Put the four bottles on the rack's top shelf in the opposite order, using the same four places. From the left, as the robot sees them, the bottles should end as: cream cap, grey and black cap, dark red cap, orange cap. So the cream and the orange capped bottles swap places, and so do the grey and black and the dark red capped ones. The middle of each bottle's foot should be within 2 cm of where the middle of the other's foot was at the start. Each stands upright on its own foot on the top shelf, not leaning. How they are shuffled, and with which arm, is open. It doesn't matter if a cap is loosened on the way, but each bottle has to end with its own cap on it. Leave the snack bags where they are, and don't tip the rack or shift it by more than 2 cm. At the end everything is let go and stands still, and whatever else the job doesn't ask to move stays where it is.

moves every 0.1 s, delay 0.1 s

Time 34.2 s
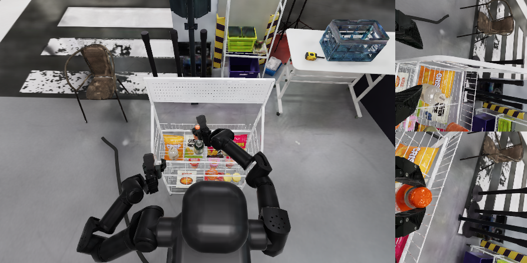C559 R496811440475568569594499535034e568750336 L435794375488564576599500516066e394760261

R499496502
R499497501
R499497501
R500498501
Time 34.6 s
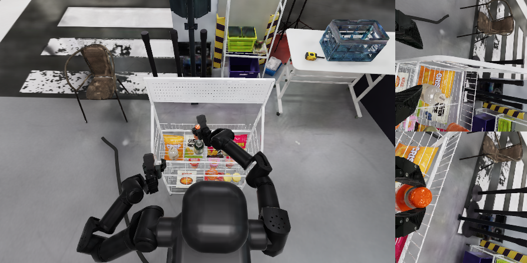C559 R495810440475568569594499535034e568749336 L435794375488564576599500516066e394760261

hold
hold
hold
R510497498500501500490
R519493496500502500490
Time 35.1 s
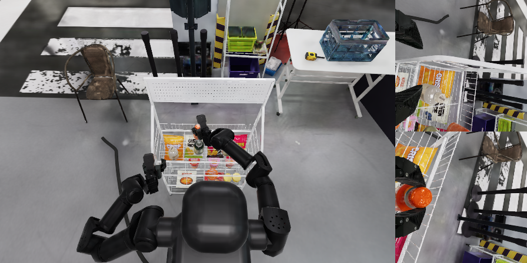C559 R496810440475568569594499535034e569750336 L435794375488564576599500516066e394760261

R528496494499503500490
R530499492499503500490
R534501493500504500490
R534501494500504500490
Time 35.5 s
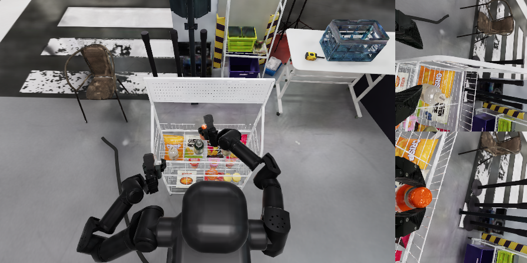C559 R508808438478568570595499530034e579751334 L435794375488564576599500516066e394760261

R533501495500505500490
R534501496500505500490
R533502496500505500490
R535501497500505500490
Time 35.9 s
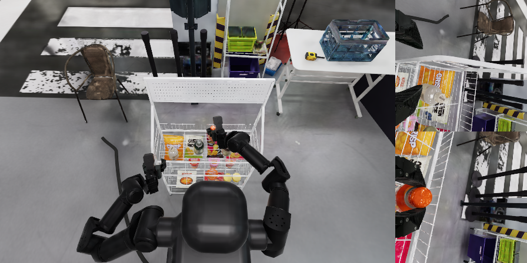C559 R523808437484568572597499523034e589753330 L435794375488564576599500516066e394760261

R534501496499505501490
R535501497500506500490
R535501497500506500490
R534502496500506500490
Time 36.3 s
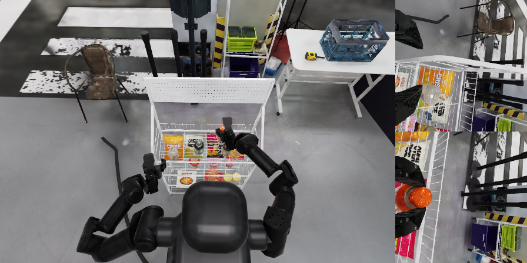C559 R537808436490568573599499515034e597754326 L435794375488564576599500516066e394760261

R535501496500506500490e515507486
R534502494499505500490
R534503490499506500490
R534503487500506500490
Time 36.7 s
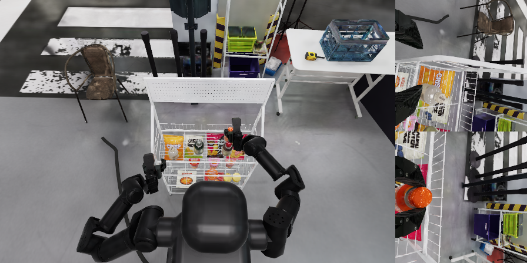C559 R552808435496568573600499506034e604755321 L435794375488564576599500516066e394760261

R528504481500505501490
R528504478500505500490
R523505474500504500490
R519504473500503500490
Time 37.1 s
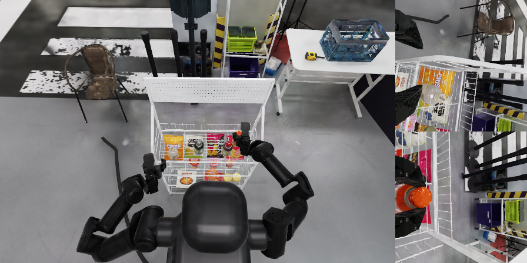C559 R566809426503568574600499497034e613756313 L435794375488564576599500516066e394760261

R510503481
R506505485500502500490
R506507484e505507486
R507510483499501500490
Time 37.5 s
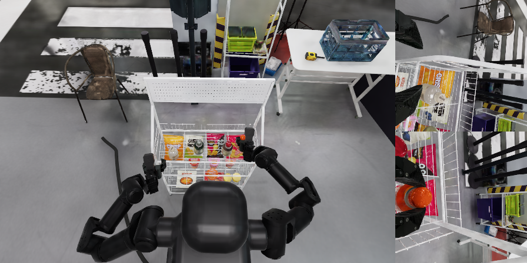C559 R569810420505567574600500494034e617757307 L435794375488564576599500516066e394760261

R505510489
R503509494
R501509495
R501509495500501500490
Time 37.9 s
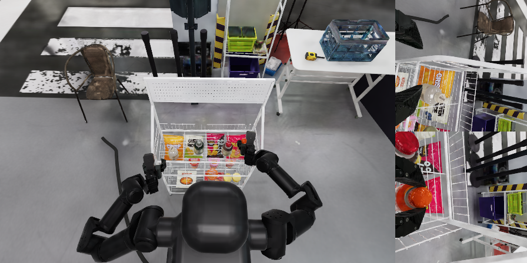C559 R572814416505568573600500493034e619759303 L435794375488564576599500516066e394760261

R500508496
R500508497
R499508498
R500510497
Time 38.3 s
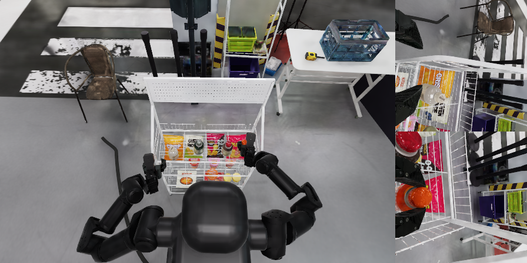C559 R572816416506568574600500492034e619759302 L435794375488564576599500516066e394760261

R499507497499500500533
R500505498499500499533
R500505498499500499528
R500505498499500499512
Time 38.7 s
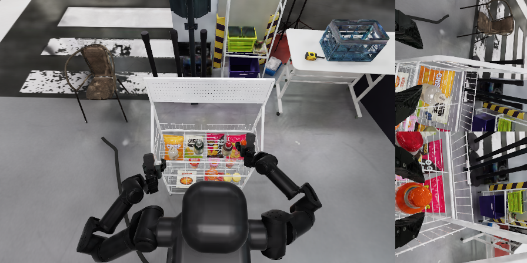C559 R572817416506567574600500492064e619760302 L435794375488564576599500516066e394760261

R499505497
R500505497
R500504498
R500503498
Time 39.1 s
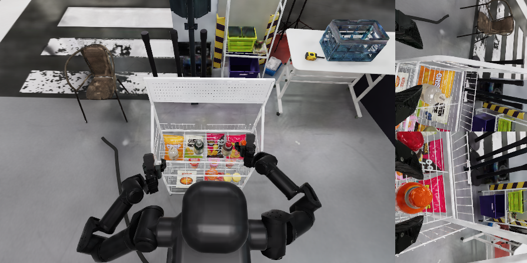C559 R572817415506568573600499492066e618760302 L435794375488564576599500516066e394760261

R500502499
hold
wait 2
R499492493501499500500
R498483487502499500500
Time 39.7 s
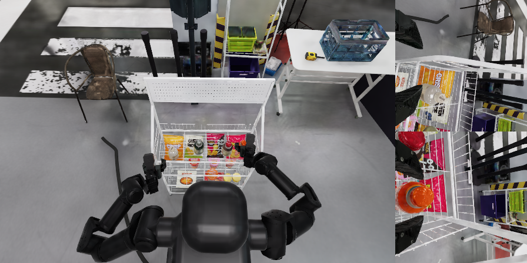C559 R572818414506568573600499492066e619760301 L435794375488564576599500516066e394760261

R497471476506499500500
R496463467509498501500
R494463460509497500500
R493464459510497500500
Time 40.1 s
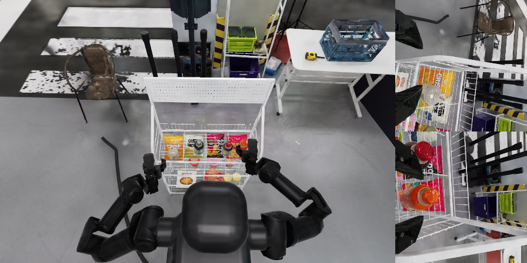C559 R571806404505561579600499494066e626755293 L435794375488564576599500516066e394760261

R493470464509498501500
R494475468506498500500
R496482478504499500500
R497487486e505494489
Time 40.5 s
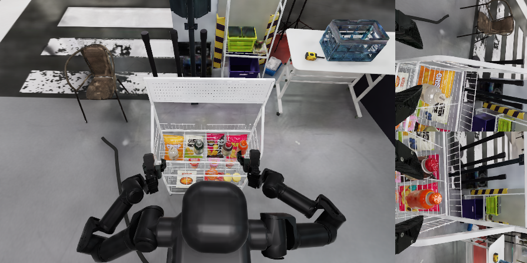C559 R569794390503552586600499497066e634748283 L435794375488564576599500516066e394760261

R499494493
R500496499
hold
hold
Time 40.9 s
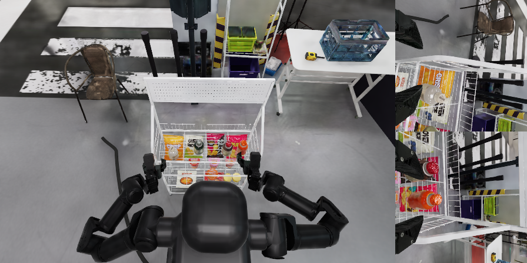C559 R569793388503551586600500497066e635747281 L435794375488564576599500516066e394760261

hold
hold
hold
hold
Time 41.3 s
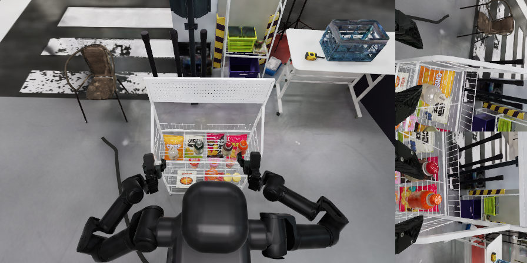C559 R569793388503551586600500497066e635747281 L435794375488564576599500516066e394760261

hold
hold
hold
hold
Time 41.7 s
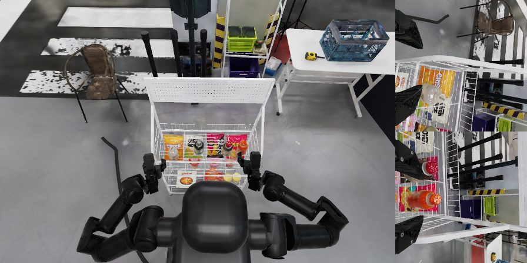C559 R569793388503551586600500496066e635747281 L435794375488564576599500516066e394760261

hold
hold
hold
hold
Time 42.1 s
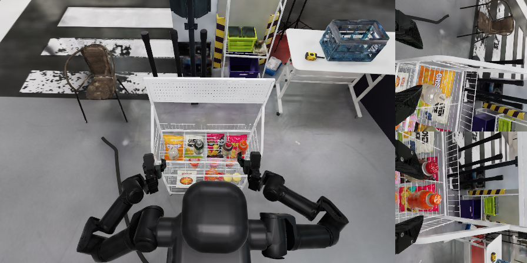C559 R569792388503551586600500496066e635747281 L435794375488564576599500516066e394760261

done
